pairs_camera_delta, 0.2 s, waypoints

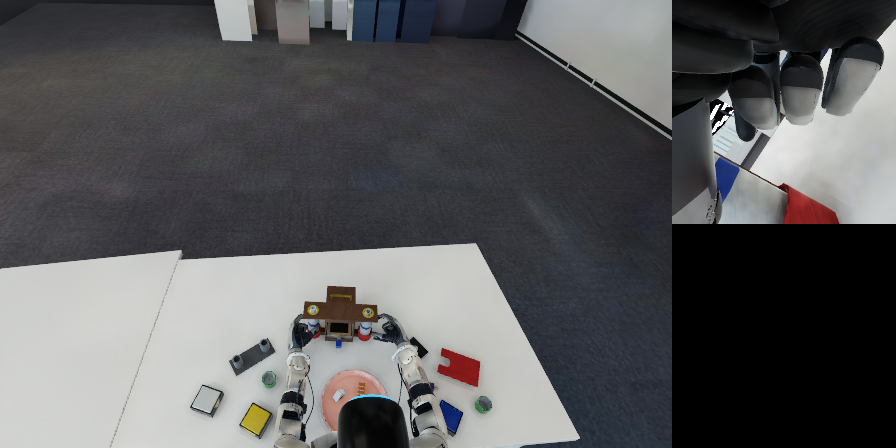R 127 326 1136, -88 8 47, -29 71 -65, 43, tips -15 -69 126, -15 -126 125, -1 -82 78, 13 -84 73, 29 -89 66. L -72 312 1140, 74 -54 41, -67 -53 52, 33, tips 20 69 134, 18 114 133, 20 80 82, 32 83 74, 44 86 63. Camera 1125, 3 -68 -73

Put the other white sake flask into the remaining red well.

R: position x=+0 y=+0 z=+0 rotation rx=-0.1 ry=+0.0 rz=+0.1 grip=+4 thumb thumb_x=+0 thumb_y=-1 thumb_z=+0 index index_x=+0 index_y=+0 index_z=+0 | L: position x=-1 y=+5 z=+5 rotation rx=+0.1 ry=-0.3 rz=+0.1 grip=-33 thumb thumb_x=+0 thumb_y=+0 thumb_z=+0 index index_x=+0 index_y=+0 index_z=+0
